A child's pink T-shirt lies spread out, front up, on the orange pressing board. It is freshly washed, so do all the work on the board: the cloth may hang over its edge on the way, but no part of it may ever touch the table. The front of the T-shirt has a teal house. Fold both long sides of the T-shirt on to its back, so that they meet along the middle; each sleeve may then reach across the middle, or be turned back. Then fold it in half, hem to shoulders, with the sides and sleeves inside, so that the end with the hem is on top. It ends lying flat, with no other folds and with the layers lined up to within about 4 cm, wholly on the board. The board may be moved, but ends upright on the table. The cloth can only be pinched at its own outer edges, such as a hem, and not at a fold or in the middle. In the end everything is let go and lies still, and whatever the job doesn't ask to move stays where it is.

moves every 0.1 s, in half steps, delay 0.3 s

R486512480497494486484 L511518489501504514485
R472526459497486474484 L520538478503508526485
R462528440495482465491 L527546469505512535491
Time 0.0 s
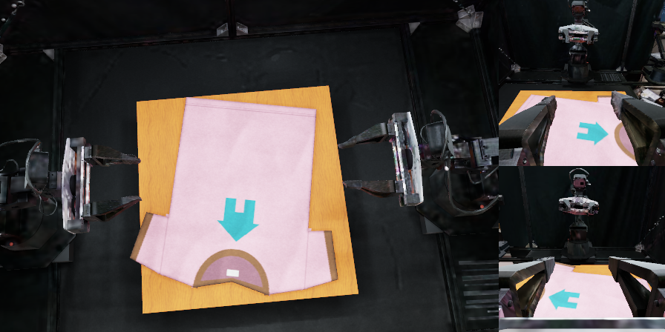C575 R537688302400501494506501400055 L456684295599496509509493401055

R462528434494480463500 L527544467504514537500
R466528434494482463500 L523544466504514537500
R471528433498482464500 L519542466506514537500
R477528431498484464500 L514544463508516537500
R479528428500484464500 L512542463509516535500
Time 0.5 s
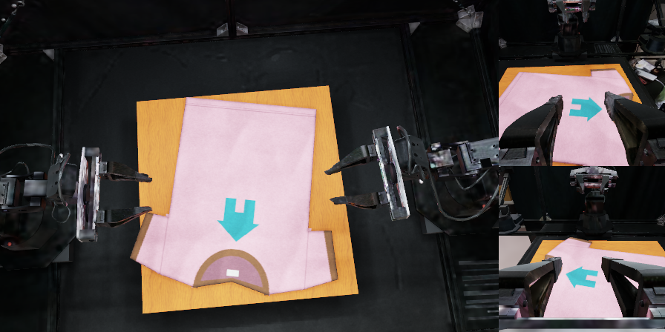C575 R532697293404524484516497401040 L459695290598519503503496400041

R483528432502486464500 L506540460509516535500
R486530434506486464500 L502540460509518535500
R490528439507490467500 L498538462509518535500
R494528441507492467500 L496536461509518535500
R495526445509494469500 L490534461509520535500
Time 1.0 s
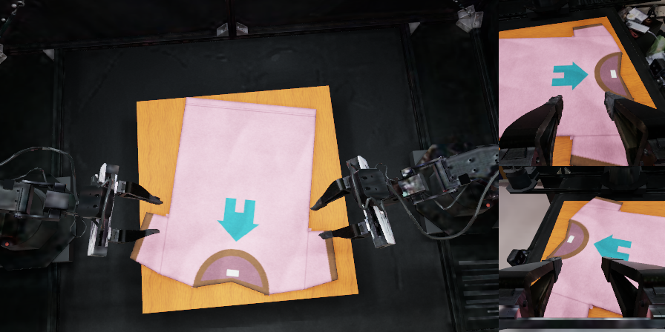C575 R528707279419552474525490404040 L461707282588547493492501400041

R497524447511496471500 L488532459509522535500
R499522452513498473500 L484530460509520535500
R501522452515498473500 L482528462507520533500
R502518458515498475500 L479522464507520531500
R504512462514498481500 L481516470507518527500
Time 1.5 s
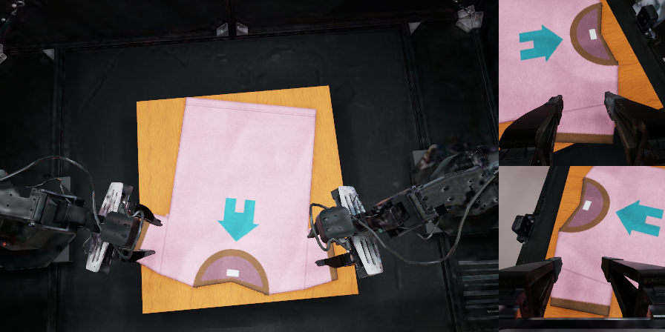C575 R528718269438574476525491404040 L457717274569571485477503403041

R501504468511500487500 L484510474506516521500
R503498472509500491500 L488504481505512515500
R502494476505500492500 L493500485503510510500
R500492478505500494500 L495496487503508508500
R500492480502500496500 L497494490501508506500
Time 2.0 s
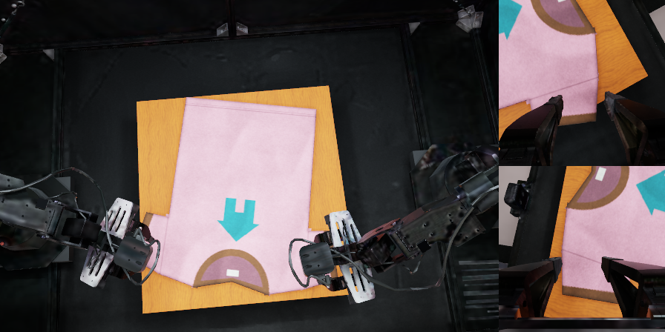C575 R530725262453587486525498403040 L452724267548586482463501407041

R500490480502498496500 L497494490501506506500
R500490480502500498500 L497496490501506506500
R500490482502500498500 L497494490501506506500
R500484484 L501492492
R497480490 L505490494
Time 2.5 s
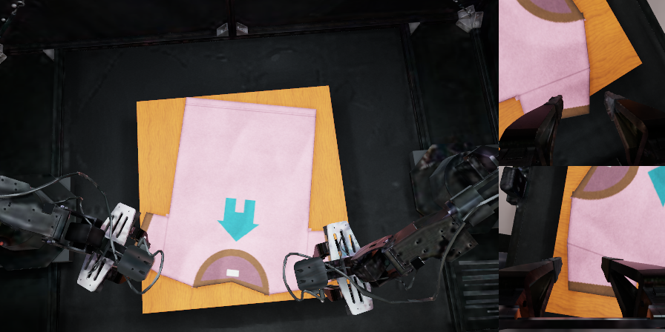C575 R532728259460591491525501403040 L449727266539590482458500409041

R495478491495500506500 L506488497
R493478491495500506500 L506486497
R495480491 L509486495
R495478493 L506486497
R495480493 L504490496
R497484494 L502494498
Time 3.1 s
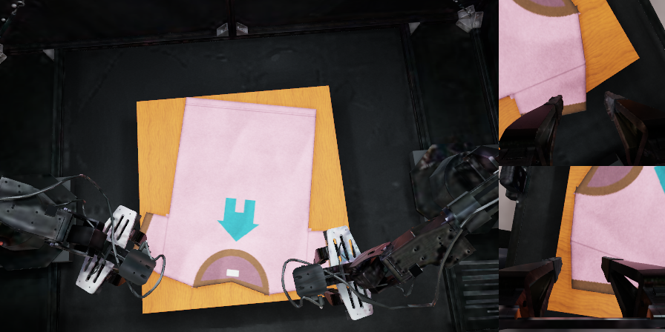C575 R532729258462592492525502403040 L448727265536592482457499410041

R498488496 L502496498
R500494498 L502496500
R500496502
hold
hold
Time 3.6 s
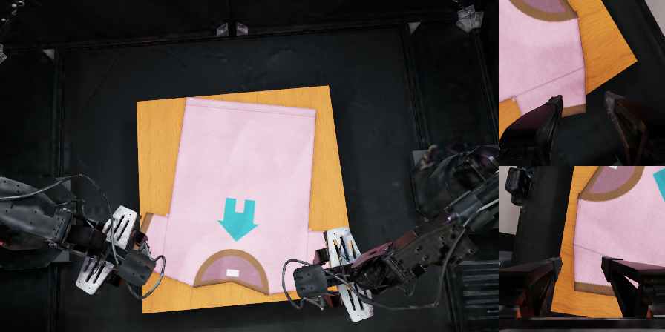C575 R531727257460591491525501403040 L449726264537591481456499410041

hold
R504526500 L502526498
R508550497 L502550496
R512554501 L500550498
R514560499504498496500 L496552498
R514560503505498494500 L496552498
R516562504505498494500 L494554497
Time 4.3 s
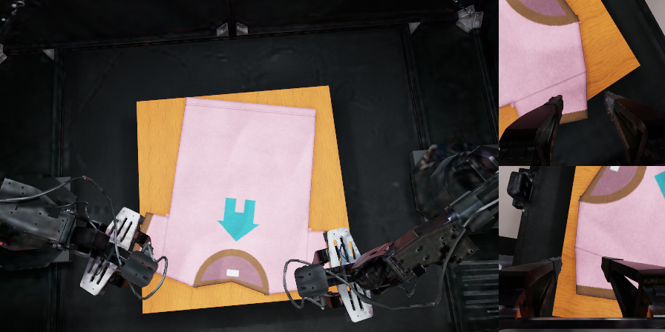C575 R531729256458590489524500403040 L451730264538590481456500410041

R516552504 L492544499
R514548505 L492538501
R512544505 L492534503
R509540507 L492530503
R511540507 L490530503
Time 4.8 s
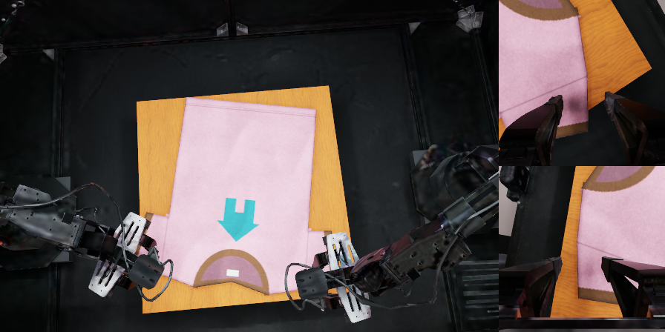C575 R532736255458590490525500403040 L451737263538590481456500410041

R513540507503500494500 L490530503
R511538507 L490528503
R511534507 L490526503
R509528509504500496460 L489524505502498504460
R511526511505500494460 L485522505501498506460
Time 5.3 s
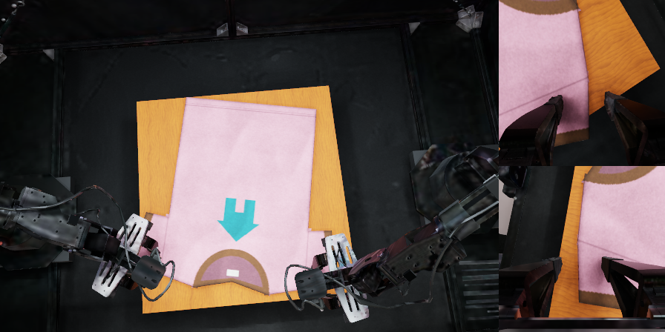C575 R532741255458590489525500403040 L452741263539590481456500410041

R513526509505500494473 L483522504503498506473
R515526512505502492488 L483522510503498508489
R515526512505502492488 L481522510503498508490
R513524511505502494488 L481522508503498508490
R511520509505502494490 L483520508501500508490
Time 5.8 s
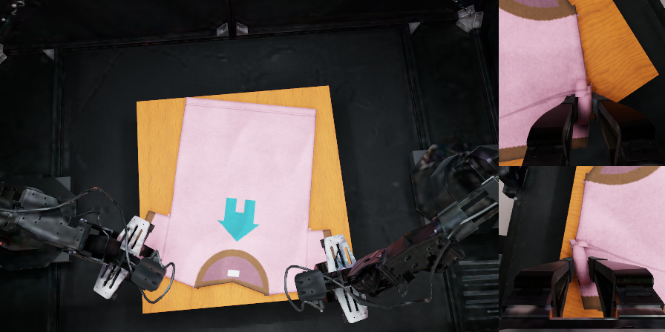C575 R532741255457590489526500403013 L453741262541589480456500410012

R511520509503500494490 L483520508501500508490
R511518509503500494490 L483520508501498508490
R511520509503502494490 L483520508503498508490
R511520509503502494490 L483520508503498508490
R511520509505502494490 L483520508503498508490
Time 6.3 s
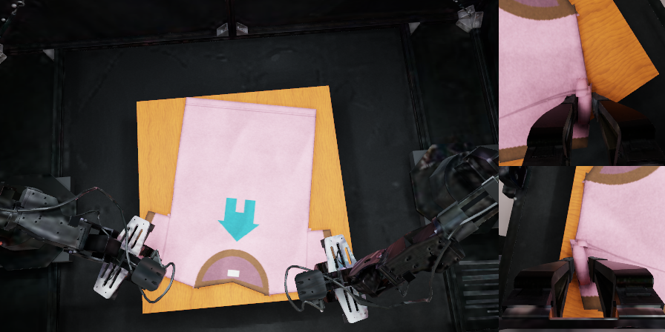C575 R532741255457590489526500403013 L453741262541589480456500410011

R511520511505502494490 L483520508503500508490
R511520509505500494490 L483520506503500508490
R509518509503500494490 L483520506503498508490
R511520509503502494490 L483520506501498508490
R511520509503502494490 L483520506503500508490
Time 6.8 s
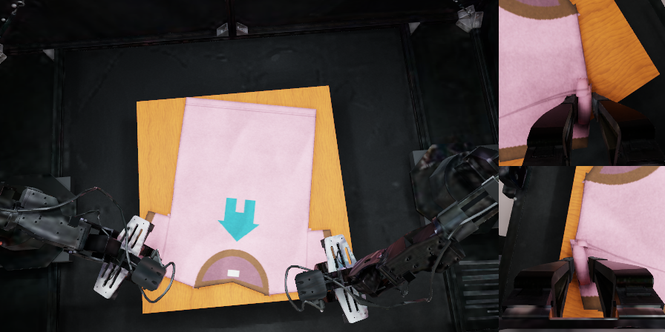C575 R532742255457590489526500403013 L453741262541589480456500410011

R511520509505502494490 L483520506503500508490
R511520511505502494490 L483520506503500508490
R511492511498500502490 L485492505496498502490
R513466511493500507490 L485466505490496495490
R513440513491502513490 L490440503485492490490
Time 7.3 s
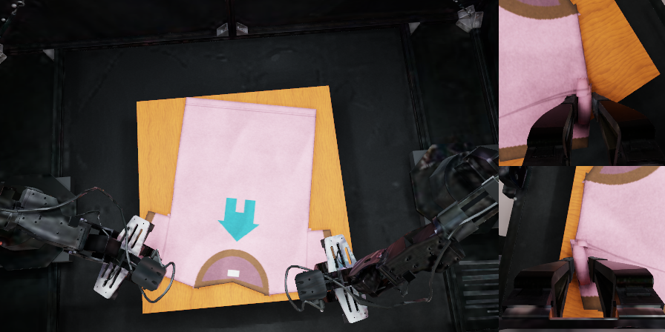C575 R532742255457590489526500403013 L453741262541589480456500410011

R505418509488502519490 L500422500483490484490
R505406509486504521490 L504414498484488482490
R505402509486504521490 L510402497484486480490
R507392511486506521490 L514390497484480480490
R507384513486508521490 L514382499484478482490
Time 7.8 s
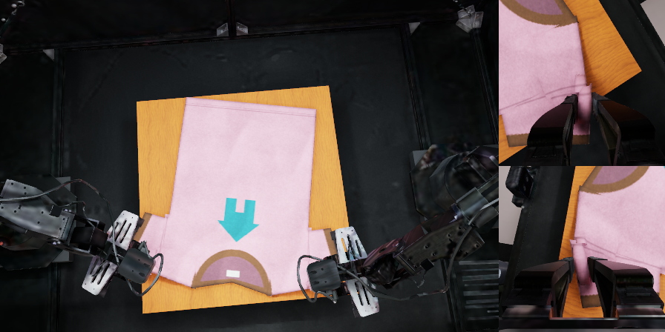C575 R534730257449585484524496403013 L450730262547584475459495409011

R505382527488510519490 L515382512488476483490
R502378540490510519490 L512384523490474483490
R500382558490510515490 L510388537491476487490
R497384570491510513490 L511392547493476489490
R495394568491510509490 L511402549493476493490
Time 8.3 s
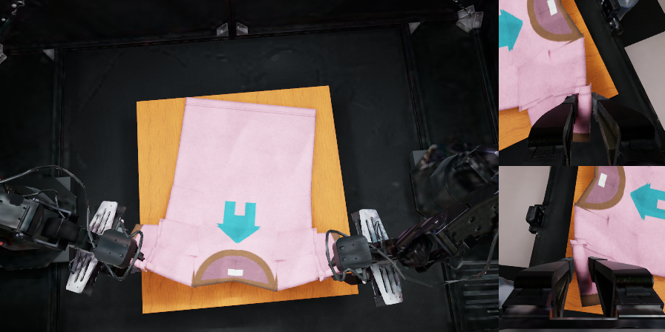C575 R536709262438576481519491402013 L453707264561575475476488404011

R496400558489506507490 L512406543493480493490
R497412546489502505490 L509418535492486495490
R498422544490502503490 L509428531492488497490
R498428536490500503490 L507436527494492497490
R497432534490498503490 L508438523492494497490
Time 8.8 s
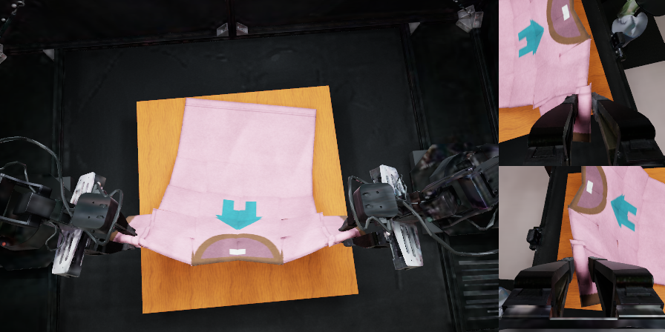C575 R537690274434572480515487402013 L454689272567571480488484402011

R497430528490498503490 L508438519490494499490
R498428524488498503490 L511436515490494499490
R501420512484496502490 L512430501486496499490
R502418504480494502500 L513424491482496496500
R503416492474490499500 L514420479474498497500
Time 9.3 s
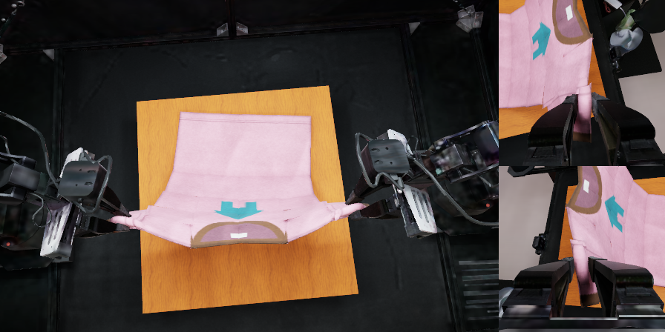C575 R538678282434571475516480403006 L455676277569569480494479403007

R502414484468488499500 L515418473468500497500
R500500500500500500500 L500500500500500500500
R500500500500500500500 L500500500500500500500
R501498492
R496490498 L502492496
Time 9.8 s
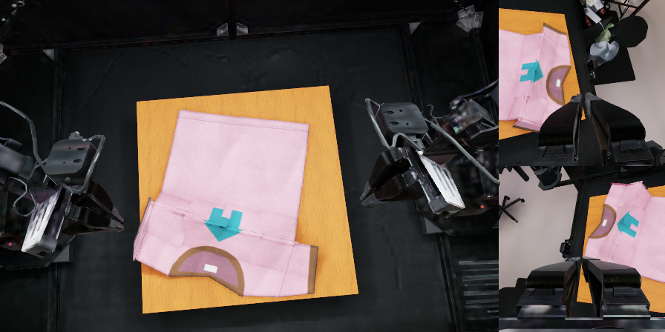C575 R539663282436567461520466408000 L456662274570565471494465407000

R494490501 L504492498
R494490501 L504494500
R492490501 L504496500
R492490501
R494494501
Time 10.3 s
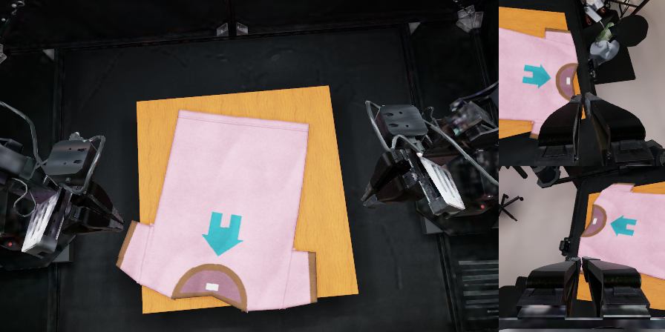C575 R540664282437567461520465408000 L456662273570566471494465406000

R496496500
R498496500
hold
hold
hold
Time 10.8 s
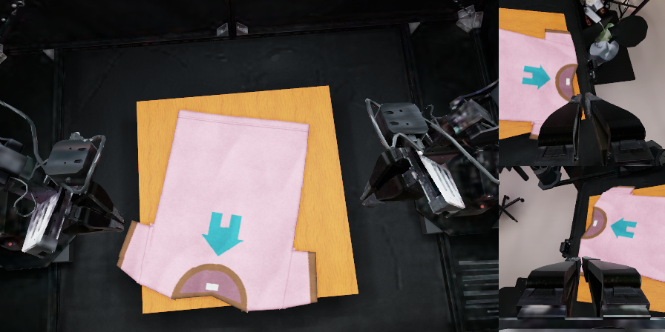C575 R540663282437567461521466408000 L456662273570565471494465407000

R495520489504500498540 L494518495508504501540
R490538479506500497540 L491538493514508501540
R487560467509498491529 L485560486520510504531
R488574463511498489510 L483570486523512506511
R486582460513498487500 L481576484525514507500
R488584461513498489500 L481582486527514507500
R488586459515498487500 L479584486527514507500
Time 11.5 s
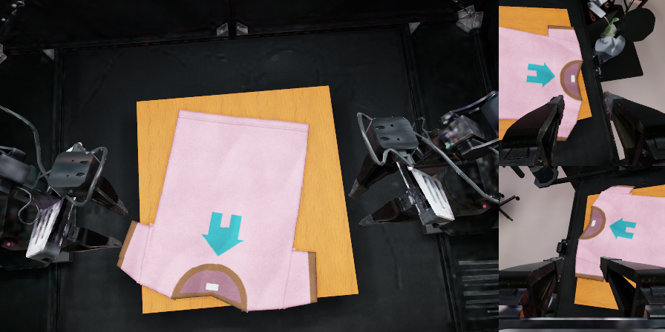C575 R537668279437569463520469407038 L455667272569568474491472404039

R488586459515498489500 L479584486530514505500
R488586459515498489500 L479584488527512507500
R488584461515498489500 L479582486529514507500
R488582463515500489500 L481580488530514505500
R490582463515500489500 L481580488530514505500
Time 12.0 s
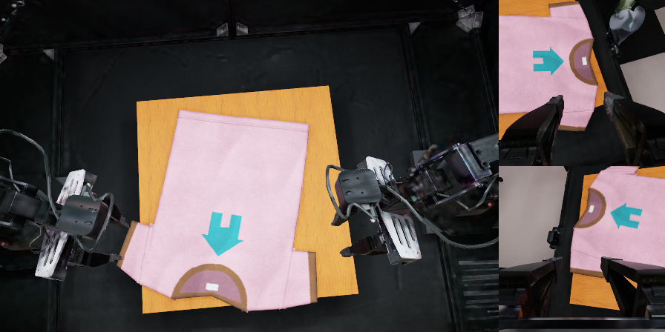C575 R533684270443576470519476405039 L452683269564575481482491402040

R490582461515498491500 L481582490528512505500
R492582463517498492500 L481582490530512505500
R492580463515498489500 L481584490529514507500
R492580463515498489500 L479584490531516507500
R490578463515498491500 L479582490529514507500
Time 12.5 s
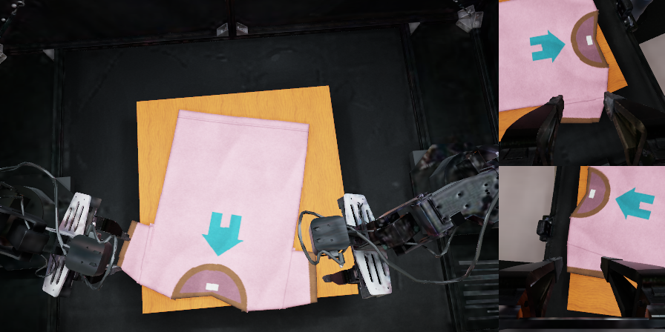C575 R529700261448582478517484403039 L448698266560579490473509404040

R490574463515498493500 L479582490530514505500
R495544471510498497500 L486558497522510504500
R494534475508498497500 L488550499520510504500
R492530477508498499500 L488548501520506502500
R492532477506498497500 L486550497520508502500
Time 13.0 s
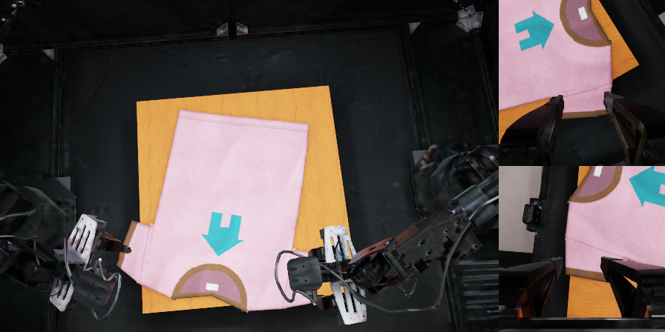C575 R526719253455589487517494402039 L444715262557582500462527412040

R496516481 L488536499514508501500
R498510484504500500500 L492530503512506503500
R497510486 L492528503512504503500
R500510484504498500500 L492528503512504501500
R499506488 L492526503510504501500
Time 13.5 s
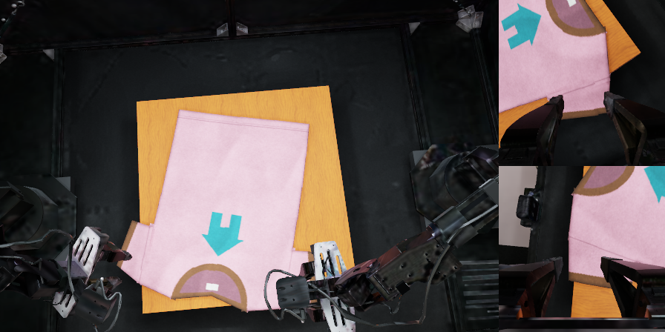C575 R524725250458590491517498402039 L443722261556583505458534416040

R499504488 L491524505510504501500
R499504488502500502500 L491522505510504501500
R499502488504500502500 L492522503510504501500
R499500488 L492522503508502503500
R501496492 L493516505506502503500
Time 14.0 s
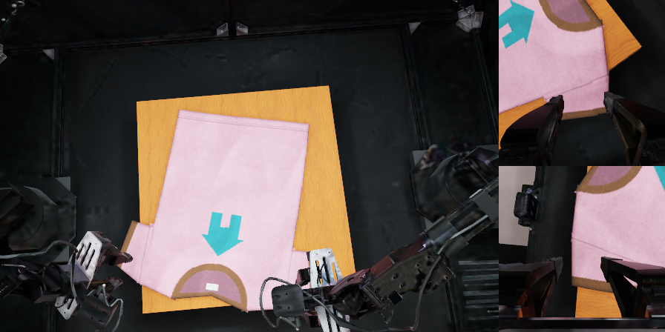C575 R523729248460591493517500402039 L442726261555583509456538419040

R502492496 L495510508
R504488496 L493510509
R504488496 L495508508
R504488496 L493508509
R502488498 L497504506
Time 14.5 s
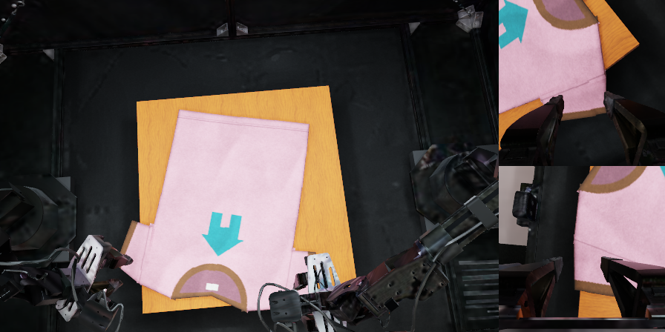C575 R522731247460591494517502402039 L442728260555583510455539420040

R504490498 L498502504
R502490498
R502490500
R502492500
hold
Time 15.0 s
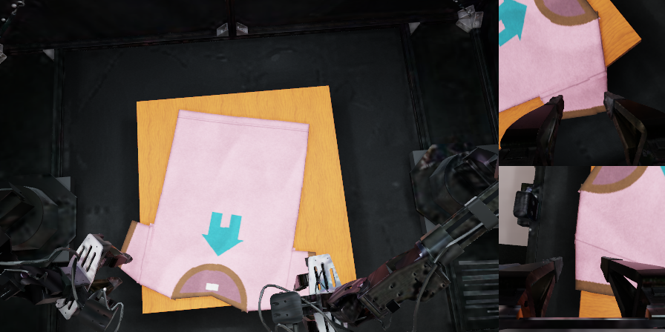C575 R522731246459591495517502402039 L441729261554583511454540421040

hold
hold
hold
hold
R500524500 L498524498
